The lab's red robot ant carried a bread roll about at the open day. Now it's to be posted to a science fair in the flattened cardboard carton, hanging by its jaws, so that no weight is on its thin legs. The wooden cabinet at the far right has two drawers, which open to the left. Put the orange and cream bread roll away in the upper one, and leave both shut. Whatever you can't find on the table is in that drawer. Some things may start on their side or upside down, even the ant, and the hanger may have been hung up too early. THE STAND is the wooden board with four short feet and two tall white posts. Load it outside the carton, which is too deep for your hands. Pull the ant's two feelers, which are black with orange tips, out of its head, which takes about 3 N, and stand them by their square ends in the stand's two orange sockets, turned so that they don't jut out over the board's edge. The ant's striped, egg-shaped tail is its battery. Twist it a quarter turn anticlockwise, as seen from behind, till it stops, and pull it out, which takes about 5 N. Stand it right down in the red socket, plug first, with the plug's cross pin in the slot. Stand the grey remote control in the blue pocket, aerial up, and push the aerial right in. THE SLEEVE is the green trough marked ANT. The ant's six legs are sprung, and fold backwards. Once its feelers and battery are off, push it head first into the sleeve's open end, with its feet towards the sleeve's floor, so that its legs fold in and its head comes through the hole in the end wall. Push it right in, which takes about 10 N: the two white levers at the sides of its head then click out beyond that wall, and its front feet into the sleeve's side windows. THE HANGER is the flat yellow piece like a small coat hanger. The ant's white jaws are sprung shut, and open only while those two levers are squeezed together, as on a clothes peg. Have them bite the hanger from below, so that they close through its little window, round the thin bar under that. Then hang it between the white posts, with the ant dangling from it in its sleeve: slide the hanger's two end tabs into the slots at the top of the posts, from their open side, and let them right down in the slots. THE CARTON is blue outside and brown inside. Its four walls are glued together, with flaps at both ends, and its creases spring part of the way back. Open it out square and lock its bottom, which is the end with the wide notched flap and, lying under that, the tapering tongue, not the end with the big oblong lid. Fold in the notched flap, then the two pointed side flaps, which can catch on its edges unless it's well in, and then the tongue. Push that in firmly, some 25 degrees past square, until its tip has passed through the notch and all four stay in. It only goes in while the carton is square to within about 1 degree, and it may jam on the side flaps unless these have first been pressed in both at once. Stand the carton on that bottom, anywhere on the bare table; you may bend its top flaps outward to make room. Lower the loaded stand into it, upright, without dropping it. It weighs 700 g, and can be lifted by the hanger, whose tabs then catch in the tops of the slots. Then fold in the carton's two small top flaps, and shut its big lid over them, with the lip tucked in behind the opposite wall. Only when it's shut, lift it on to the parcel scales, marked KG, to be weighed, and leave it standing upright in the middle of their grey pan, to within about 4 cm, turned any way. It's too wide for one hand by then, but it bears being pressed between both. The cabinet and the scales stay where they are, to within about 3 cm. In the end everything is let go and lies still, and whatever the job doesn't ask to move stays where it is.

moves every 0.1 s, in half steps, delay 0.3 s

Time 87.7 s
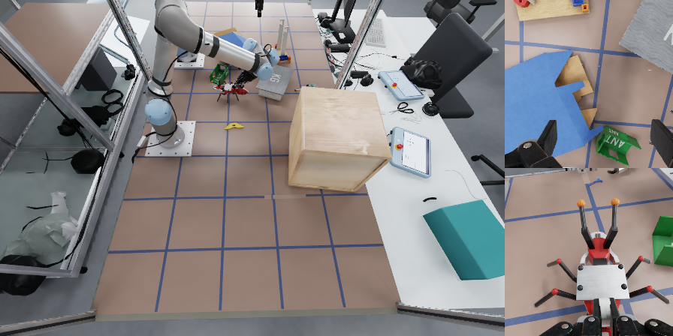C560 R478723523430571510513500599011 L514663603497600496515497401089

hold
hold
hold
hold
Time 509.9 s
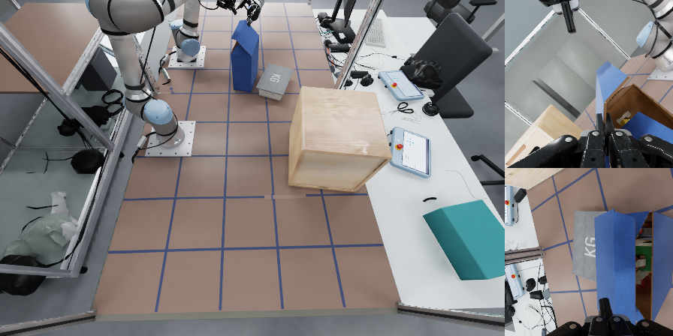C560 R484645569556582488420557517000 L499668587479500402434574514004

hold
hold
hold
hold
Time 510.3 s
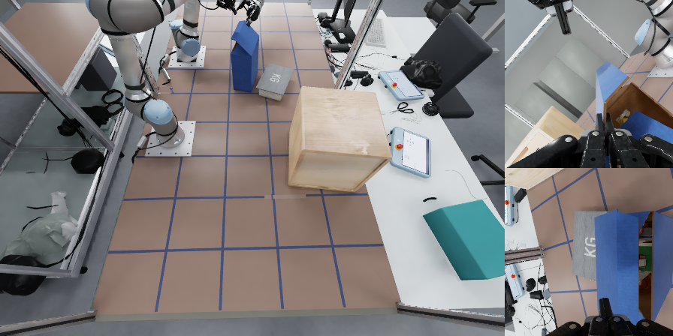C560 R484645569556582488420557517000 L499669587479500402436576513004

R502512499
R502524499
R501536497
R503546496
R503548496
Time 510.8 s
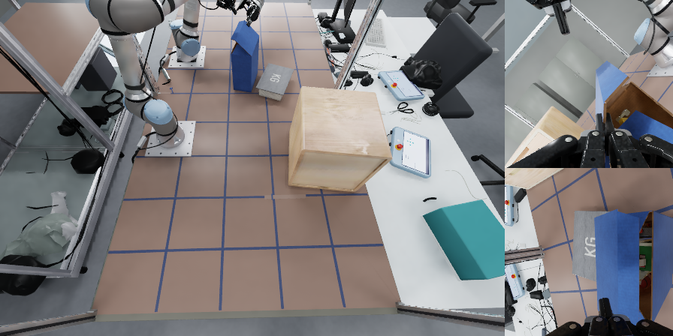C560 R484645569556582488420557517000 L499669587479500402437577513004

R503550496
R503550496
R502550495
R502550495500498500500
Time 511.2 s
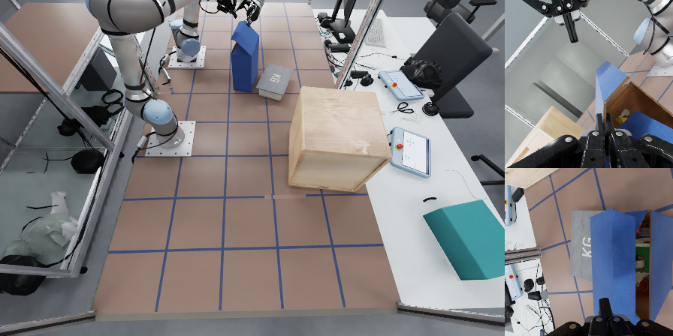C560 R484650569556582488420557517000 L499669587479500402437577513004

R502550495
R503550496
R503546496
R503542496
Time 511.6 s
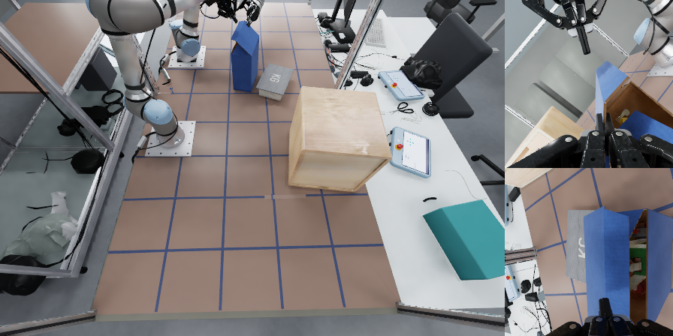C560 R485656569556582488420557517000 L499669587479500402437577513004

R503540496
R499540498 L496502500497500495497
R496542500 L494506501497500488497
R489544501 L492510502496500482497
